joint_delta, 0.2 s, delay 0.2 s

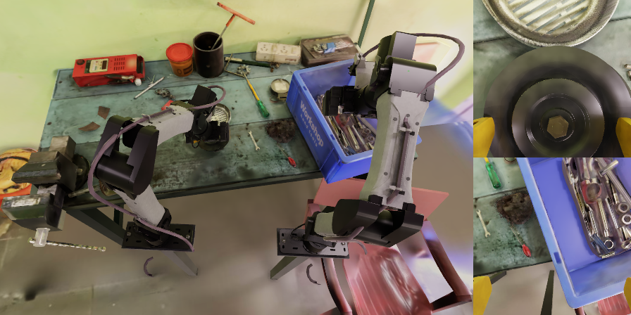R joints -12 76 97 -84 -6 -10, 268 -272 306, 47 1 -88, -1 -100 -1, 94. L joints -20 93 55 -30 4 -24, 332 101 56, 34 -18 -92, 2 -98 20, 88. Camera -189 2 846, 49 1 -87, 4 -100 1

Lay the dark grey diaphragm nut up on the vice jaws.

L500501501502499500438
